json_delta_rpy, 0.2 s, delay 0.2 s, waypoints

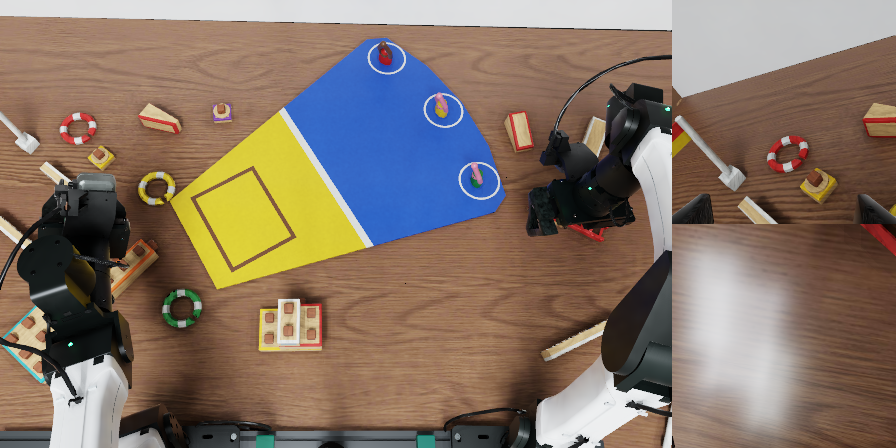R 315 -314 113, -7 12 -99, 18 -97 -13, 91. L 325 354 195, 94 25 -23, 14 -90 -40, 48. Camera 15 40 893, 36 -3 -93, 0 -100 3

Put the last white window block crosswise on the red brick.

{"right": {"position": {"x": -83.5, "y": -119.2, "z": -8.4}, "rotation": {"roll": -4.0, "pitch": -3.3, "yaw": 8.8}, "grip": 0.91}, "left": {"position": {"x": -0.1, "y": 0.2, "z": -0.3}, "rotation": {"roll": -0.2, "pitch": -0.2, "yaw": -0.5}}}
